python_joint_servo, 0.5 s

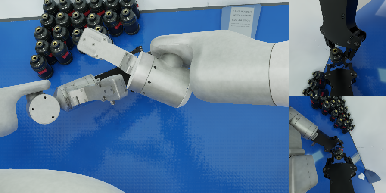R joints 75 37 -105 -112 74 47 -34, 430 -25 126, 55 26 -79, 81 -39 44, 39. L joints -44 35 93 -77 -14 -15 10, 469 -11 68, 56 -78 -28, -74 -32 -60, 39. Camera 5 -202 861, 42 22 -88, 10 -98 -19
right.servo_j([1.314, 0.647, -1.834, -1.957, 1.297, 0.819, -0.591])
right.gripper.move(0.039)
left.servo_j([-0.775, 0.602, 1.616, -1.346, -0.247, -0.260, 0.180])
left.gripper.move(0.039)

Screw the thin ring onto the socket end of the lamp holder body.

right.servo_j([1.323, 0.615, -1.870, -1.911, 1.293, 0.782, -0.577])
right.gripper.move(0.000)
left.gripper.move(0.000)
